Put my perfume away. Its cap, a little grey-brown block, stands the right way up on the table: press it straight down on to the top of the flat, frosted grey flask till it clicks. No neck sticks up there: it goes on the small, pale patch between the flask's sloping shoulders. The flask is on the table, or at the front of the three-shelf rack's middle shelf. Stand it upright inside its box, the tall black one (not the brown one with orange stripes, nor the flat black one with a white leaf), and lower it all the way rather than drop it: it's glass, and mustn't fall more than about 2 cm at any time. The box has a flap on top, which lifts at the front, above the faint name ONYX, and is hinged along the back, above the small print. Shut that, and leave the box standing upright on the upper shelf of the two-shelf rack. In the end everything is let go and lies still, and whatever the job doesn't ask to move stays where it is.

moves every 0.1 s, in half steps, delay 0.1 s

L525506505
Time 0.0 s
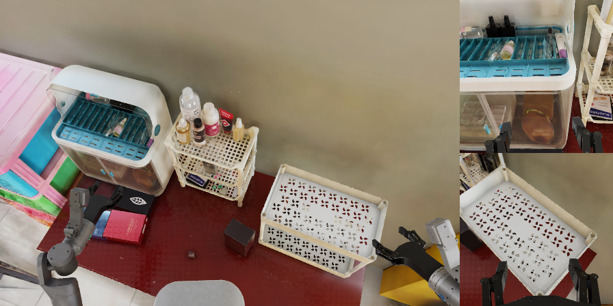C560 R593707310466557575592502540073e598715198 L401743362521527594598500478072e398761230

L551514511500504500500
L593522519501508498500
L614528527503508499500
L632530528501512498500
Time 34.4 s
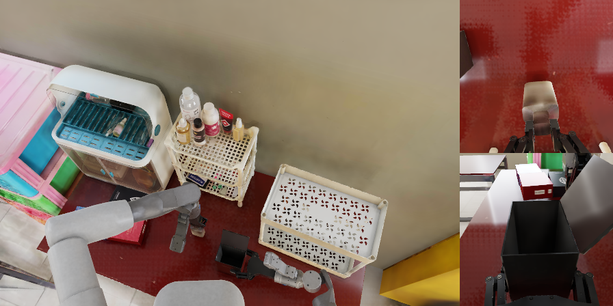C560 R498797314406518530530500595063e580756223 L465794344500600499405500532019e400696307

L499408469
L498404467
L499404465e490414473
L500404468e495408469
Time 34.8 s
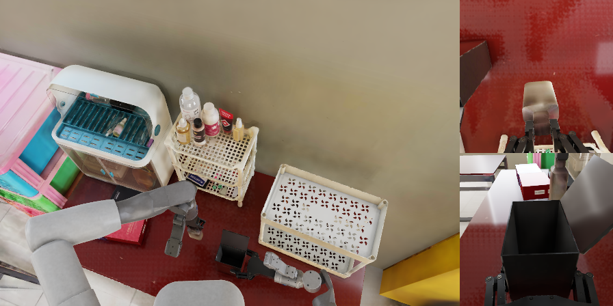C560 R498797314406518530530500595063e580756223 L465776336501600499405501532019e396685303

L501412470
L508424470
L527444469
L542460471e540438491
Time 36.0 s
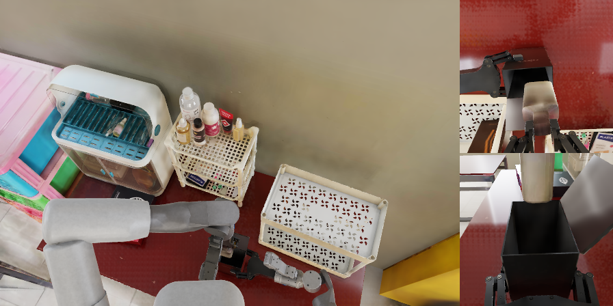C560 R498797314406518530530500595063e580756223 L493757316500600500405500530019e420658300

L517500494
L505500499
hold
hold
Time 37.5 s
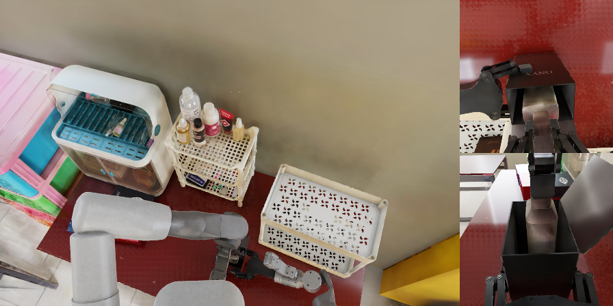C560 R498797314406518530530500595063e580756223 L497778316500600501405500531019e429668307

L500578493
L500570493
L498564496
L498548499e493556512
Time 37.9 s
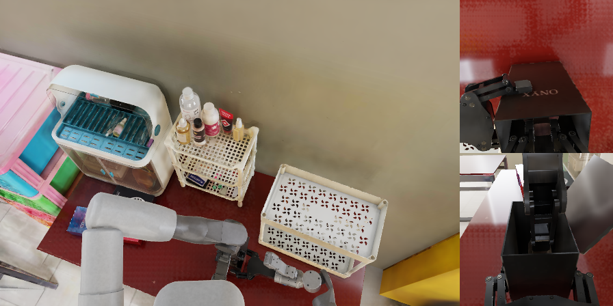C560 R498797314406518530530500595063e580756223 L497793316500600500405500530019e429680312

L498534499e485554510
L503524495
L501518498
L500510500
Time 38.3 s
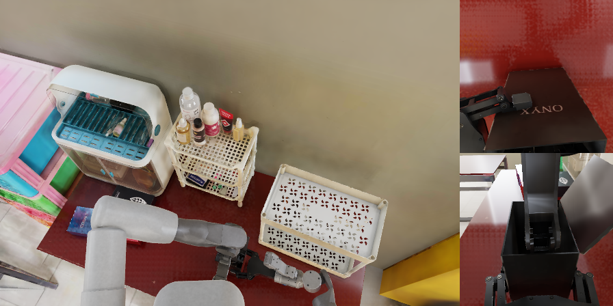C560 R498797314406518530530500595063e580756223 L497799315500600500405500530019e429688313

L500506500e495514501
Le495512501
hold
hold
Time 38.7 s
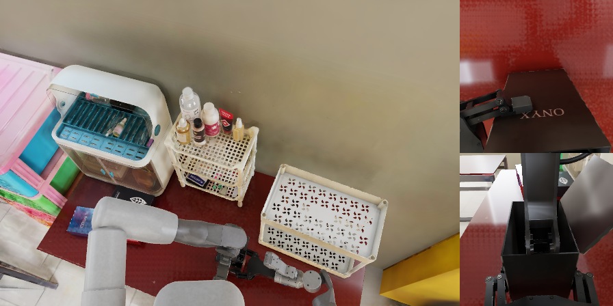C560 R498797314406518530530500595063e580756223 L497800315500600500405500530019e428690314

hold
L499498502500498500514
L499498502500498500510
L500500500500500500508
hold
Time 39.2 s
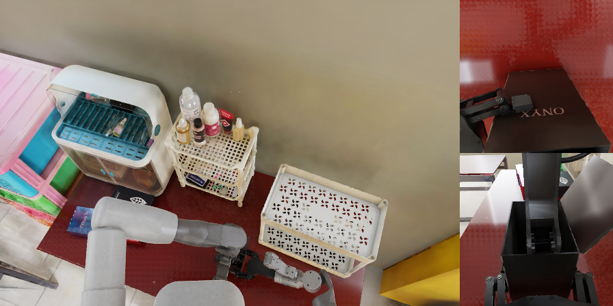C560 R498797314406518530530500595063e580756223 L497800315500600500405500530028e428690314

Le490514501
Le490516501
L499484497
L498466499
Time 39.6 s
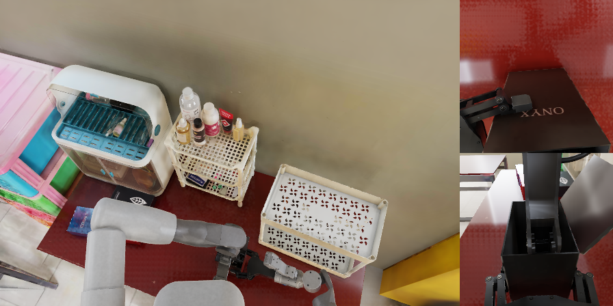C560 R498797314406518530530500595063e580756223 L496800315500600500405500530028e427691314

L500436500
L502416501
L502402504
L502398504
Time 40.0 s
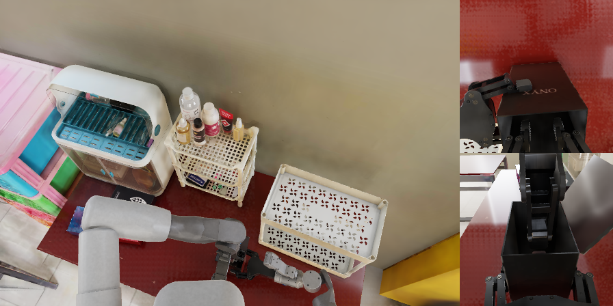C560 R498797314406518530530500595063e580756223 L496787315500600499404500530028e424685312

L501420505
L501444505e502440480
L500472500e508454486
L495490504
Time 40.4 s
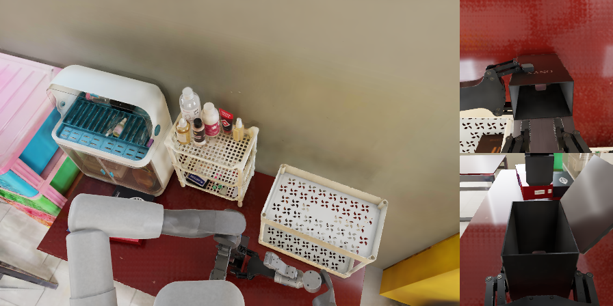C560 R498797314406518530530500595063e580756223 L497772315501600499404501530028e422675310

L497502498
hold
hold
hold
L501492522499492502490
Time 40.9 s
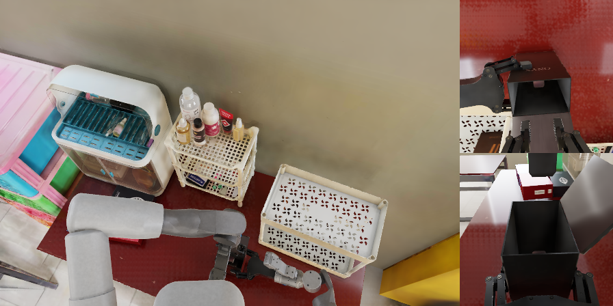C560 R498797314406518530530500595063e580756223 L497772316500600500405500530028e423673309

L505482547497484501490
L511480578497478501483
L515482590497474501488e533490498
L515502582498478499485e540496502
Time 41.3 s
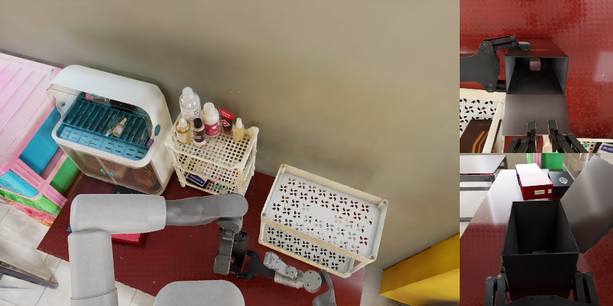C560 R498797314406518530530500595063e580756223 L498769326500600497402500518012e425673309

L511516578500482500492
L502542536499490502500
L496562500
L487538462
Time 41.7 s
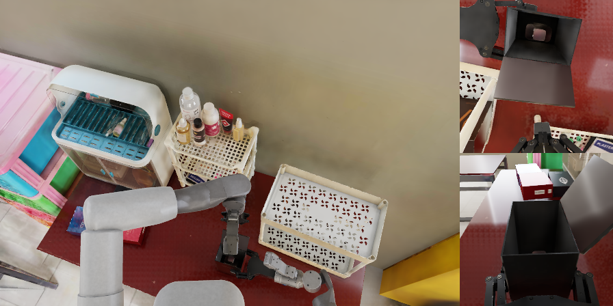C560 R498797314406518530530500595063e580756223 L500774337500600497400500508000e430675310

L480508442
L480494435
L478494430
L481510436
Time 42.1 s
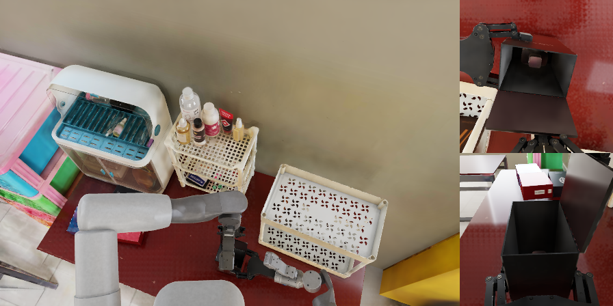C560 R498797314406518530530500595063e580756223 L496777326499600497400500508000e427674310

L484524444
L485532459
L487534470
L492532482
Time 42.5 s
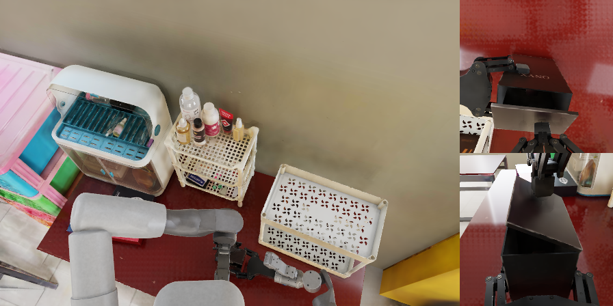C560 R498797314406518530530500595063e580756223 L494781317500600497400500508000e424674309

L495530488
L497518494
L498508496
L499486497
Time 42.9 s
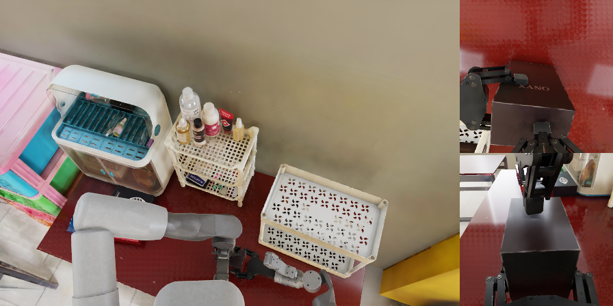C560 R498797314406518530530500595063e580756223 L493785315500600497400500508000e424675310

L498466496
L500472500
L501488503
hold
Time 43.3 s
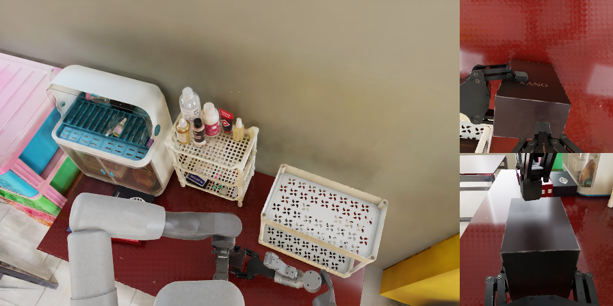C560 R498797314406518530530500595063e580756223 L493781314500600497400500508000e423673309

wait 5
L496482502
L491464504
L473454510495484497514
L456452512490470494509
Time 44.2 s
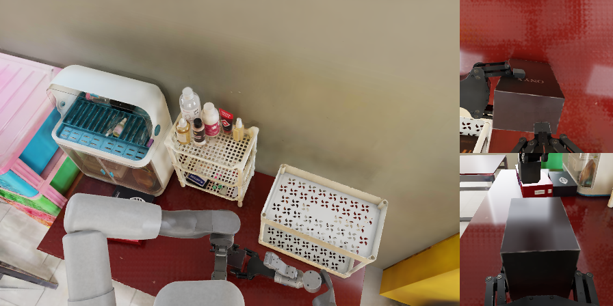C560 R498797314406518530530500595063e580755223 L491776314500600495400500506001e420671308

R500482500 L441466519486456492522
R500462500 L434480518483446490515e417492468
R505430499 L426488517480440491526e415500463
R509414496 L425488519480438491518
